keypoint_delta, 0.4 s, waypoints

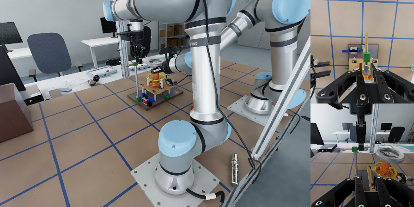R -7 315 848, -57 41 71, 78 -3 63, 29. L -104 287 937, 0 100 0, -65 0 76, 27. Camera 579, -1 54 84, 100 1 0

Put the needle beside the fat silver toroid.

R500500500504500503497500497 L500405501498500503504501496
